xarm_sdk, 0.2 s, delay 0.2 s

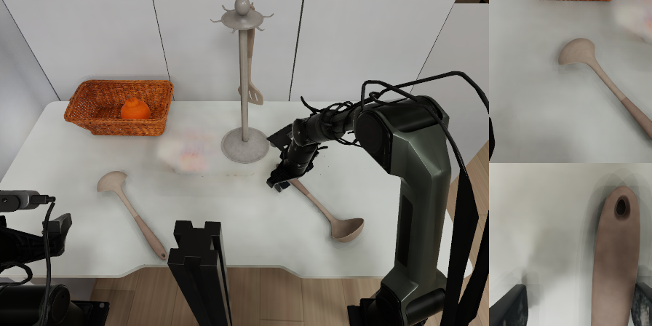R 358 -155 16, 13 11 -99, 61 -79 -1, 61. L 111 310 252, 81 2 -58, 2 -100 -1, 100. Camera -138 -34 711, 63 -1 -78, -1 -100 0
right.set_servo_cartesian([357.8, -155.2, 16.2, -179.4, -9.8, 37.8])
right.set_gripper_position(519)
left.set_servo_cartesian([111.0, 309.9, 252.4, -178.9, -54.5, 0.0])
left.set_gripper_position(850)

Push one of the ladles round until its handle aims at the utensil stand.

right.set_servo_cartesian([359.3, -159.3, 17.0, -179.4, -10.1, 38.8])
right.set_gripper_position(509)
